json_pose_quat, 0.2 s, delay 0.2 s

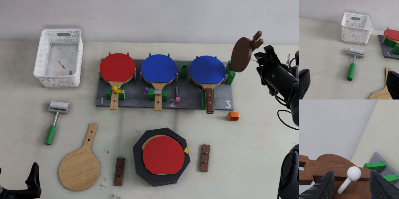R 543 -375 183, 84 19 -51, -43 -33 -84, 43. L 175 313 169, 96 6 -29, 9 -99 11, 100. Camera -2 -50 946, 46 2 -89, 4 -100 0
{"right": {"position": [0.543, -0.375, 0.183], "rotation": [0.348, -0.737, 0.461, -0.351], "gripper": 0.043}, "left": {"position": [0.175, 0.313, 0.169], "rotation": [0.016, 0.800, 0.069, 0.595], "gripper": 0.100}}

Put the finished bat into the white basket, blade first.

{"right": {"position": [0.504, -0.343, 0.195], "rotation": [0.279, -0.813, 0.373, -0.350], "gripper": 0.044}}
